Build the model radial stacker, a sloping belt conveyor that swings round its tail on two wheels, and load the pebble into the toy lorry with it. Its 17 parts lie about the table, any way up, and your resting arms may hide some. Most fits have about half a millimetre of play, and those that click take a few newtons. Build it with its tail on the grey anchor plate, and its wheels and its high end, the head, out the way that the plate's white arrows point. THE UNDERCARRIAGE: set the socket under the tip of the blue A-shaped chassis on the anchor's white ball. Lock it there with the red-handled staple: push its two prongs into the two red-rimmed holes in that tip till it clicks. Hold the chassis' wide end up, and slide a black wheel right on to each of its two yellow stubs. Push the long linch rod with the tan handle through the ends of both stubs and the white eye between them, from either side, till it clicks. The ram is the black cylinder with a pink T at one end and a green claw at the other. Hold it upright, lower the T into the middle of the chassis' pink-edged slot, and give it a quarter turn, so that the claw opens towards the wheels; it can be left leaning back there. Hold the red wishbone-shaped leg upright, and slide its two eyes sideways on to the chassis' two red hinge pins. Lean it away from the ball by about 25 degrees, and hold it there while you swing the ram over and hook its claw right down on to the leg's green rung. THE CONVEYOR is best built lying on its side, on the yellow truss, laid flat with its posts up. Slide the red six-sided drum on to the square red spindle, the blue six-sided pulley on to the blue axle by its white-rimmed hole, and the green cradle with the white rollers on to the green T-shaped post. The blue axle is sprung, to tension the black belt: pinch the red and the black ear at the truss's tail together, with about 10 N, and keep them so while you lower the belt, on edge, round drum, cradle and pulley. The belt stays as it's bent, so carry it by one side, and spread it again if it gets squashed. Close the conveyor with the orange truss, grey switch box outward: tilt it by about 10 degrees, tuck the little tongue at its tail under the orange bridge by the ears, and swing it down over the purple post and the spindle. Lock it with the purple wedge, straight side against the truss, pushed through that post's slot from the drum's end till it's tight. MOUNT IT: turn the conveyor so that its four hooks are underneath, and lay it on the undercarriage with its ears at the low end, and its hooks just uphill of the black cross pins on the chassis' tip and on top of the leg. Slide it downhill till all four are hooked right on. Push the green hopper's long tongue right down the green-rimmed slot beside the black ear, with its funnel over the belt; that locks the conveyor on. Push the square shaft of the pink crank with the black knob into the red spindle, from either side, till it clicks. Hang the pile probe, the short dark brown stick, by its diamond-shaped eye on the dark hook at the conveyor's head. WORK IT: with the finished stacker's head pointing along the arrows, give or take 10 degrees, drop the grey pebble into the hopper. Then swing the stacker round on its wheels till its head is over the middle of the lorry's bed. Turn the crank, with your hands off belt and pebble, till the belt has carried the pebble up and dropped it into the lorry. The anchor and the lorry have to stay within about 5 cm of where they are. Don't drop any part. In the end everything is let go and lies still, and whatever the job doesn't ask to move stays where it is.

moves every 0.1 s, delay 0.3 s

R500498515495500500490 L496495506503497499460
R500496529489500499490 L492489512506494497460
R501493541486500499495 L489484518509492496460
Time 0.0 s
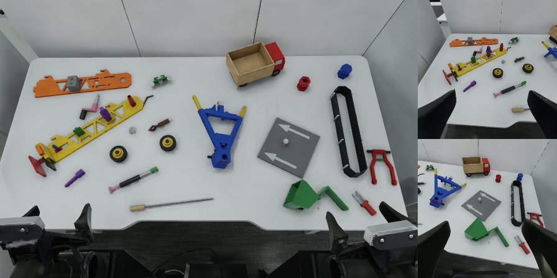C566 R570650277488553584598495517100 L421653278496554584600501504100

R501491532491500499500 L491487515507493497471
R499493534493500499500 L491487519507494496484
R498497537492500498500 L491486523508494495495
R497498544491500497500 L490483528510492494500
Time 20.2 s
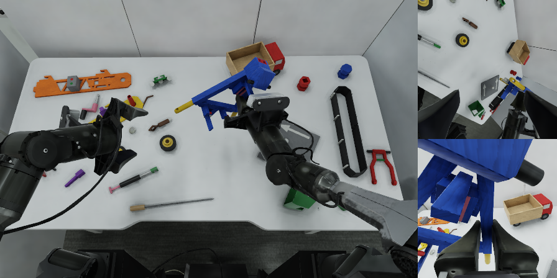C566 R517653346466530589593528526014 L459641314545574550536434566089

R498498497489500513490 L476502493511505515500
R499497497490501511490 L479501494510504514500
R499497498491501510490 L480502495509503514500
R500497498491501510490 L479503494509503514500
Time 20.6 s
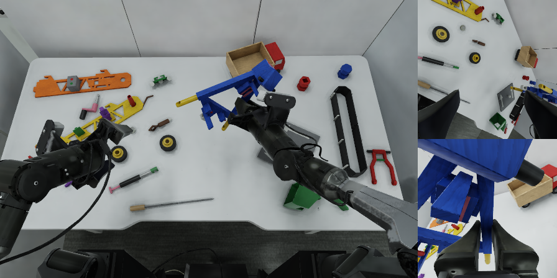C566 R517657344460540583585551517014 L449645308533576556555436554089

R500495499493501508490 L484500498507502510500
R499495499495501506490 L487499499507503509500
R499494499496501505490 L489499499506502507500
R500494499495501506490 L488499498506502507500
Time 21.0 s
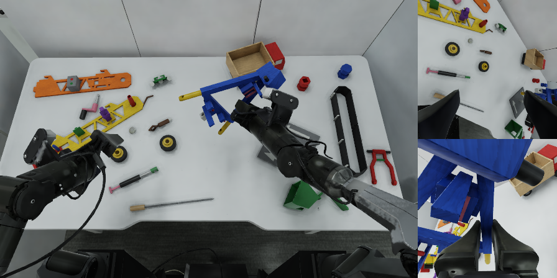C566 R517658343457544579579561508014 L443647305525576560565441547089

R500494500495501506490 L488499499506501507500
R500494500495501506490 L489498500506501507500
R500494500496501505490 L489499500506501507500
R500494499497500504490 L490498500506502507500
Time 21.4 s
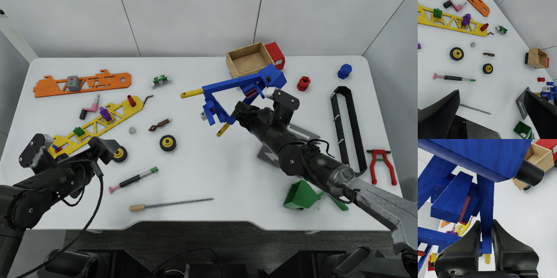C566 R517659342456547577576565503014 L440648303523575562570443543089

R500493500498500503490 L492497501505501506500
R499493500 L494497503504500504500
R499492501 L496496504504499502500
R499492501 L498496504503500501500
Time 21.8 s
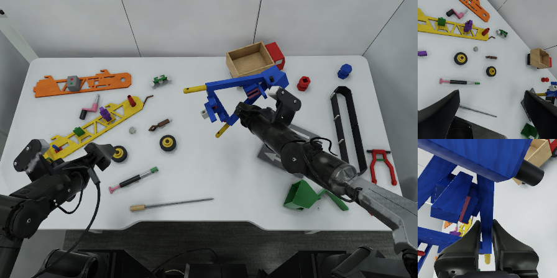C566 R518660341455549575572569498014 L438648301520574564574446539089

R499492501 L498495504503500500500
R499491501 L498495503503499500500
R499493501 L499496503
R500496501 L500497502
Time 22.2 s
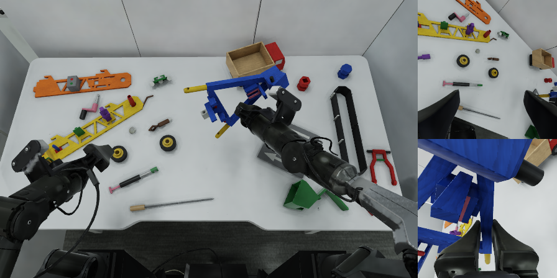C566 R518660341455550574572569497014 L437649301518574565576448539089

L500498501
hold
hold
hold
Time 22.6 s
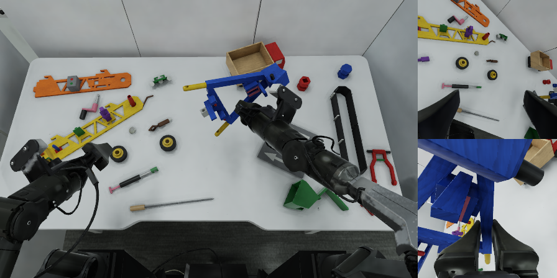C566 R517658342454549575572570498014 L437648302518572567576447538089

R501503498494502504490 L490503495503503507500
R503506496488504509490 L481507489506505515500
R505509495482507512490 L483508491504504514500
R505511495480508514490 L489505495502502508500
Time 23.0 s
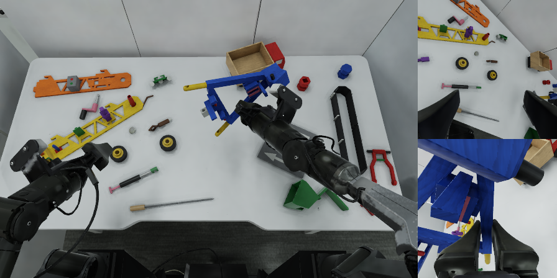C566 R517658342454549574572570498014 L436648302517572567576447538089

R505512495479509513490 L496503499500501503500
R505512494479509512490 L500502499
R506514494478510511490 L501502499
R507516495478510508490 L500502499
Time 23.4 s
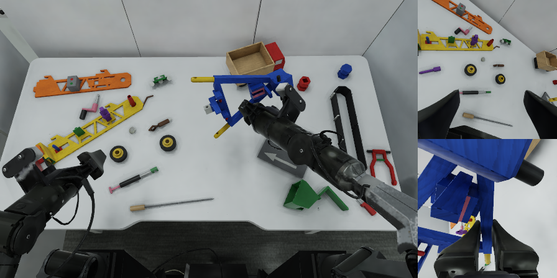C566 R519660341453556569562576480014 L432649300511570570583454533089

R508517495478510507490 L500502499
R508520496478510506490
R508523496477511505490
R507525496477511505490
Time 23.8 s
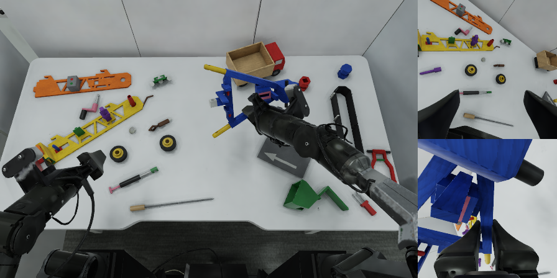C566 R521662339453564561547577456014 L432649299511570570583455532089

R507526496477512504490
R507526497477512503490
R507527497477513502490
R508527497477513501490
